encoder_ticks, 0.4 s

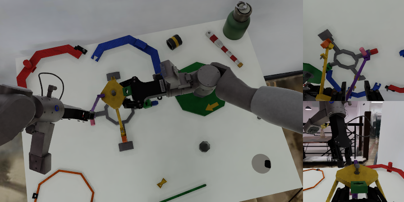R joints 67 28 -108 -62 82 -37 48, 452 69 141, 0 100 0, 100 0 0, 29. L joints -98 58 103 -103 54 -59 -22, 421 163 149, 17 -34 -93, 49 84 -22, 37. Camera 156 33 960, 31 -6 -95, -21 -98 0
2811,2365,815,1342,2983,1630,2597,29,933,2708,3223,874,2663,1375,1800,37

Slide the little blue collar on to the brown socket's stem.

2811,2365,815,1342,2983,1630,2597,0,1000,2765,3211,918,3057,1410,2133,36
